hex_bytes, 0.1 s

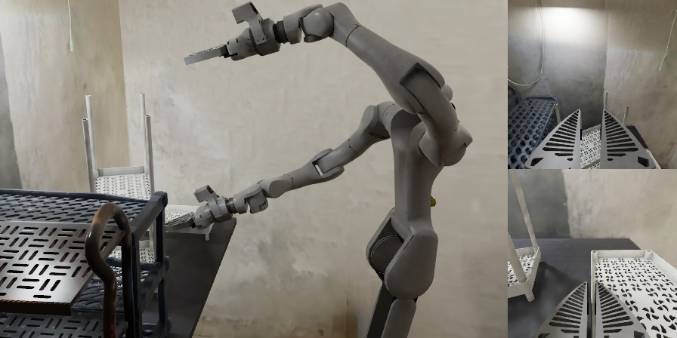R -304 920 1929, -92 38 11, 12 0 99, 12. L -163 274 1610, -93 31 21, 22 0 98, 35. Base. Camera 969, 0 34 94, 100 0 0

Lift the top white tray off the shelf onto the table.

800800800800800800B23800800800800800800B24800800800
